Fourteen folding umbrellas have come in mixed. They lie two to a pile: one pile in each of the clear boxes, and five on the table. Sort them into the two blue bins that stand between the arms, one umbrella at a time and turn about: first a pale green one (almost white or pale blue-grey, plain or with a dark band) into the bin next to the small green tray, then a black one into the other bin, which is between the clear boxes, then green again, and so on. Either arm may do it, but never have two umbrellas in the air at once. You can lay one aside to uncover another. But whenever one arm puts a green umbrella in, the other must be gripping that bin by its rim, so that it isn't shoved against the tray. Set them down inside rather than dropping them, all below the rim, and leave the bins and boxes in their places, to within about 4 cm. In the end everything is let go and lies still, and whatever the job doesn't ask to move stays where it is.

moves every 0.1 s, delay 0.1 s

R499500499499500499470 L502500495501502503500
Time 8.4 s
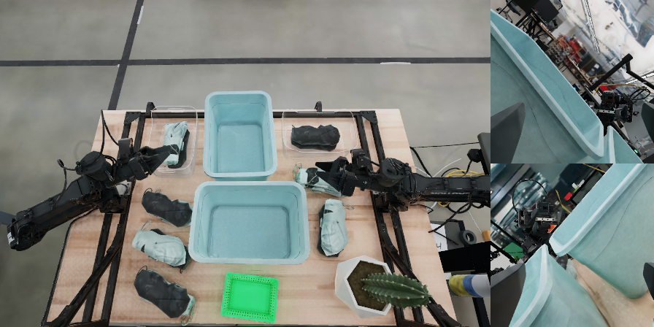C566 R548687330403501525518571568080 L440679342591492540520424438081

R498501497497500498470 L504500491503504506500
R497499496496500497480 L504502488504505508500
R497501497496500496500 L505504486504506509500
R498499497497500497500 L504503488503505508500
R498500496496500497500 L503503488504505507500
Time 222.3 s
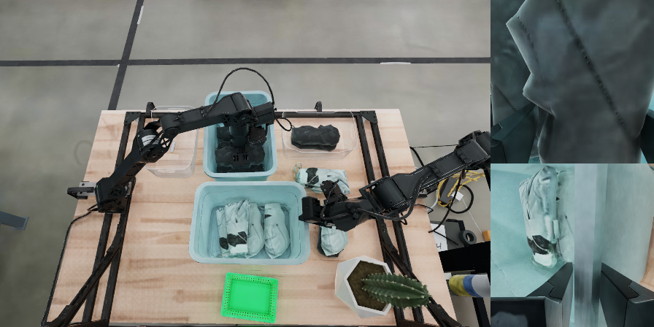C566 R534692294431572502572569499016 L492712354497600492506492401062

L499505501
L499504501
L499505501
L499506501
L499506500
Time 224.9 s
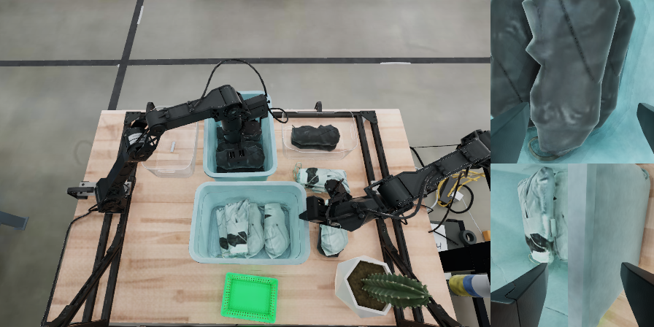C566 R537690294432573502573568500049 L488701351505599489518488402074

R503495500 L496492493499494498500
R504493500 L496491493499494498476
R506492500 L495491492498494498476
R507491499 L494490492498493498485
R506491499 L494489492498493498500
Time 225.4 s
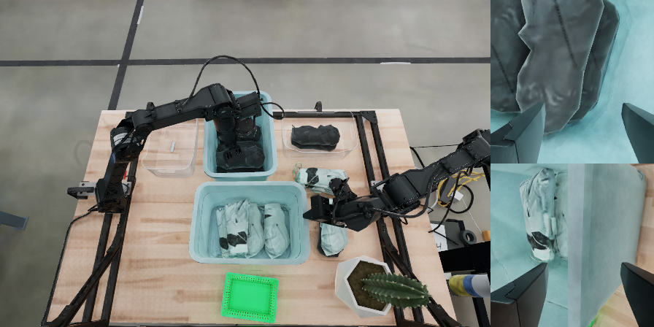C566 R540688294432573502573568500049 L486696347510599487529485405051

R506491500 L494490491498493498500
R505493500500500500500 L496494494499495498500
R506496500499501498500 L496495493499495499500
R507497501499501497500 L495493492498494498500
R508498502500502497500 L494490490498493497500
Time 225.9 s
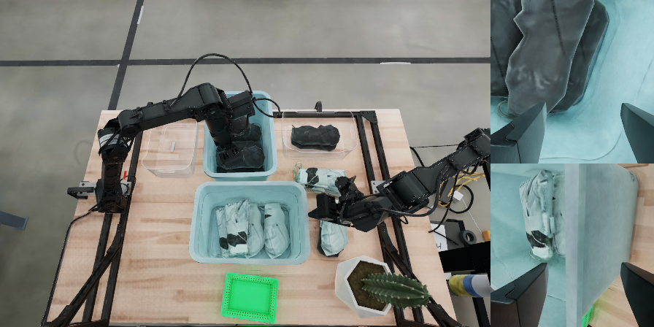C566 R543686294434575503575566499049 L484691344515598487538482409051

R508496501499501497500 L495492490498492497500
R509497502499501497500 L494492491498492498500
R505496501 L496495494498495499500
R504500500499501498531 L496495493498495499500
R505501500499501497531 L495495490498494498500
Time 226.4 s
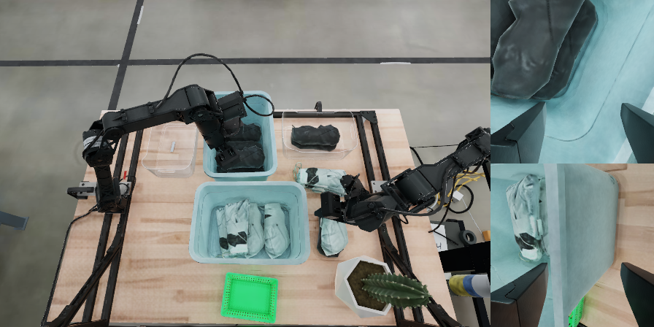C566 R547686295438578503578562498060 L481687340521597486546477414051

R506502502499502496520 L494494487498493498500
R505501501499502497500 L494494488498493498500
R505502501499501497500 L493494488498493498500
R504501500499501498500 L495496492498495498500
R503500500499501498500 L495498491498495499500
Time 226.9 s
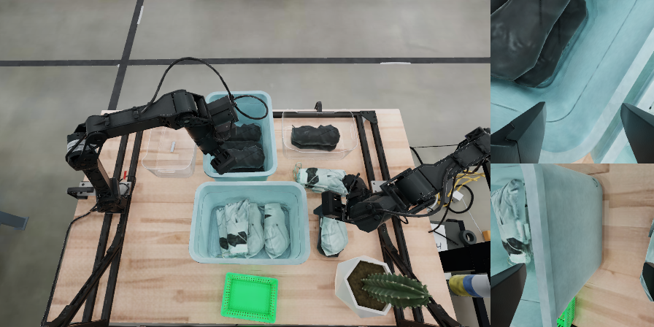C566 R550687295444583504582556495080 L479683334527595486555473421051

R504502500499501497500 L495498489498494499500
R504502501499501496500 L494496487498493498500
R504503501499501496500 L494497488498492498500
R504502501499502497500 L493496489497492497500
R503502501 L495498492498495499500
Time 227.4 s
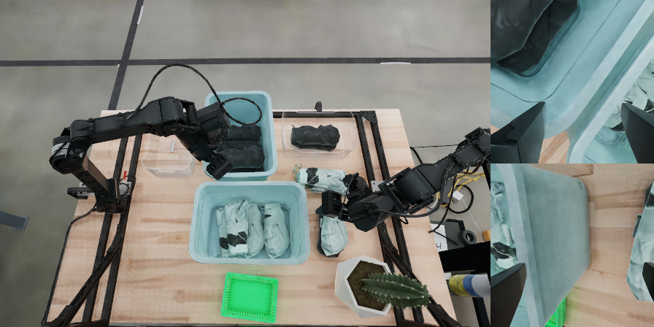C566 R553689296449586504586551492080 L476681328533593486563468429051

R503501500500501498500 L495498491499495498500
R503503500499501496500 L494499489498494498500
R504504501499502496500 L493498487497493498500
R504504502499502496500 L493498488497493498500
R504503500499501497500 L493498488498493498500
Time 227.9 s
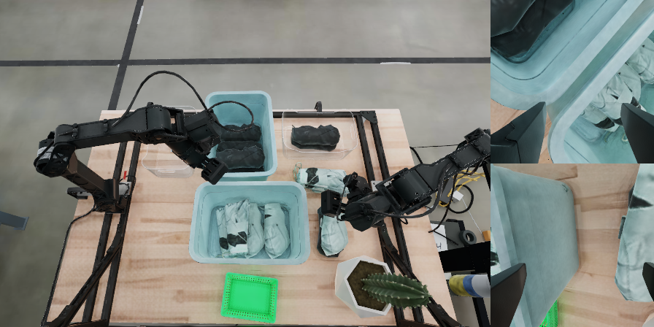C566 R555691297455589505589545490080 L473679323538592486568462437051

R503502500 L495499491499495499500
R503502500500501497500 L495499491498495498500
R503503501500502496500 L493500489498494498500
R504503500499502496500 L492499488497493497500
R504503501499502496500 L493500487497493497500
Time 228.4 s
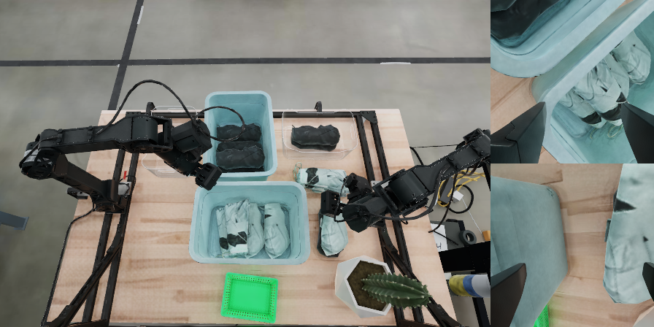C566 R557693297462592505591539488080 L470678317543589488573458446051

R504503501499501497500 L492500488497493497500
R502502501 L495500492498495499500
R502503500500501498500 L495501493499495499500
R503503501499502496500 L494500490498494498500
R504503501499502496500 L492501488497493497500
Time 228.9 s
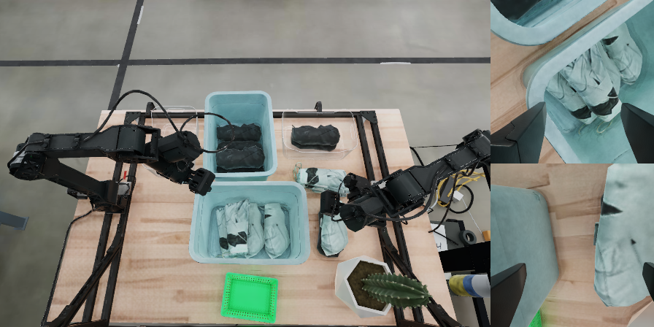C566 R559695297467594506593533486080 L467678312548587489576453455051

R504503500499502496500 L492501488497493497500
R504503500500501497500 L493502489497493497500
R503503500499501497500 L492502489497493497500
R503503501499502497500 L492503489497492497500
R504503500499502496500 L492503488497492497500
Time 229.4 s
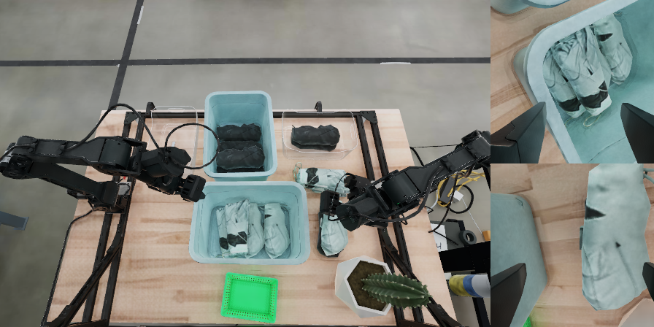C566 R561697298474596505595526483080 L462678306555583491577446467051

R504503500499501496500 L492504488496493497500
R503503500499501497500 L493504490497494498500
R502502500500501498500 L494504491497494498500
R502502500500501498500 L495504492497494497500
R501501500 L495504493497494497500
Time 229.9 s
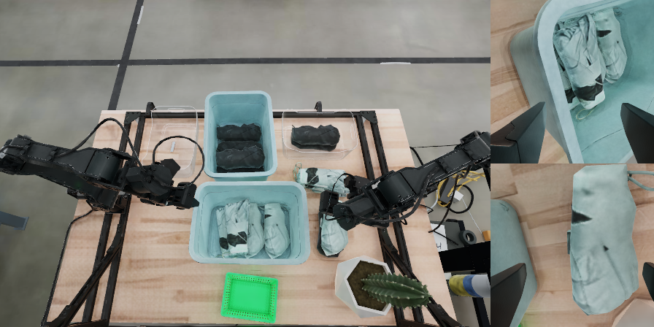C566 R564699298480598505596520481080 L459680301560580493577440479051

R501501499499501499500 L495504493497495498500
R501502500500501498500 L496504494498495498500
R501501500 L496503494498496498500
R501500500500500499500 L496503495499497499500
R500500500 L496503496498497499500
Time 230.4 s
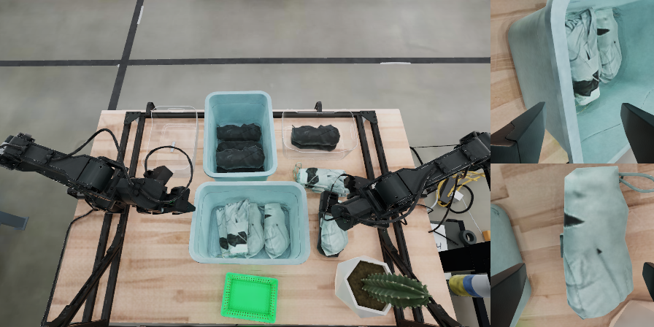C566 R565700298483598505596517479080 L457681298563577495576436487051

R501501500499501499500 L497503496499497499500
R500501499 L497503497499497499500
R500500500500500499500 L498503497499497499500
R501501500 L497503496498497499500
R500500499500500500500 L497503497499497499500
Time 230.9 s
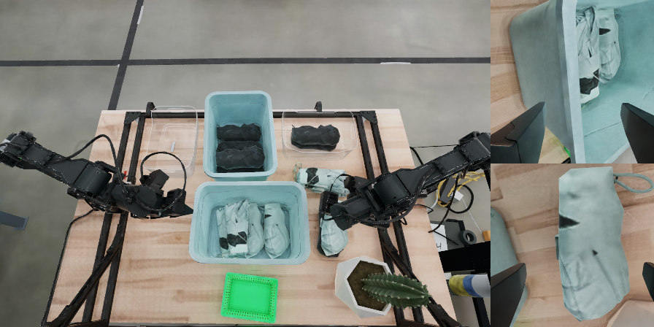C566 R565701299486599505596515478080 L455682296565576496575434492051

L498503497499497499500
R500500500499501499500 L498503497
R500501500 L497504498499498499500
R500501500 L497502497498497498500
R501500500500501499500 L497503496498497499500
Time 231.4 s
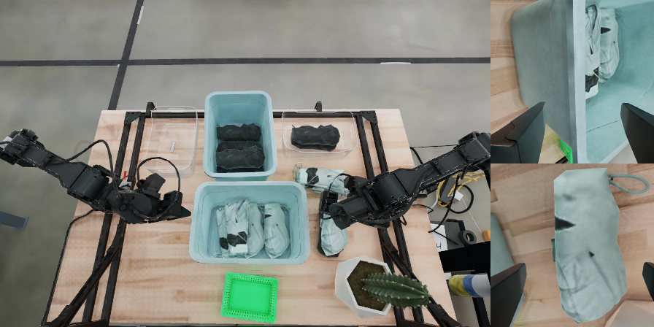C566 R566702298488599504597513478080 L454683294568574497573432497051

R500500500 L497503497499497499500
L499502499
hold
hold
hold
